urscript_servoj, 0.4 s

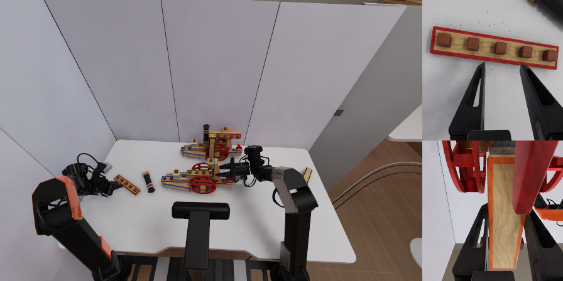R joints 17 116 -68 -13 68 144, 360 -55 130, 0 97 -24, -100 0 1, 31. L joints 33 100 -52 21 -39 47, 313 409 55, 54 -36 -76, -39 -91 15, 34. Camera -100 -13 808, 70 -1 -72, 3 -100 4
servoj([0.2948, 2.0329, -1.1861, -0.2305, 1.1906, 2.5059]) # right
rq_move(173) # right
servoj([0.5743, 1.7391, -0.9121, 0.3674, -0.6775, 0.8125]) # left
rq_move(167) # left

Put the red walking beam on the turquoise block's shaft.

rq_move(255) # right
servoj([0.5111, 1.7684, -1.0647, 0.5431, -0.5610, 0.5230]) # left
rq_move(98) # left
